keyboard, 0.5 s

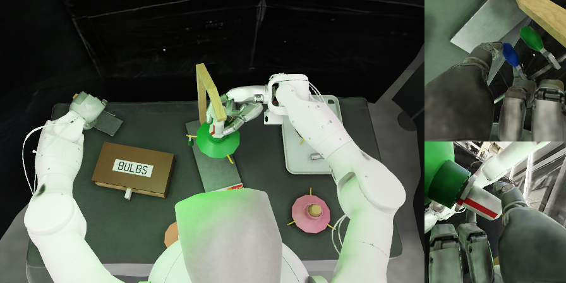R 20 843 411, -61 31 -73, 71 -20 -68, 46, tips -52 -67 200, -49 -123 200, -26 -78 97, -6 -80 91, 13 -86 81. L -398 1079 582, -21 88 43, 33 -35 88, 27, tips -45 78 195, -45 114 195, -25 79 97, -4 81 92, 15 86 82. Camera 1169, 0 92 40, 100 0 0

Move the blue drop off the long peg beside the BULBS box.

R> z2 L> a2 z2
